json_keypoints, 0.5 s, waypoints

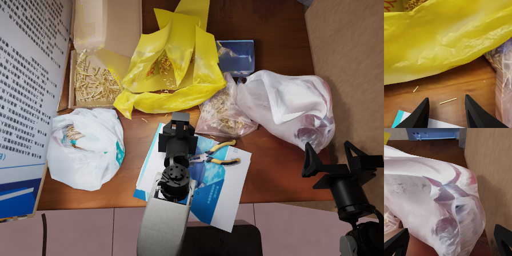R 439 -256 145, 93 -1 -37, -1 -100 0, 89. L 544 98 21, 83 -4 -56, -10 -99 -9, 39. Camera 356 71 694, 25 -2 -97, -4 -100 1
{"right": {"points": [327.7, -254.1, 189.8, 439.8, -201.1, 145.2, 438.5, -310.0, 145.5]}, "left": {"points": [444.7, 102.1, 88.4, 540.9, 68.5, 18.6, 547.0, 127.0, 23.7]}}

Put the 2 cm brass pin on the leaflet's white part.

{"left": {"points": [451.1, 101.6, 81.3, 547.8, 68.2, 12.1, 553.7, 125.7, 16.9]}}
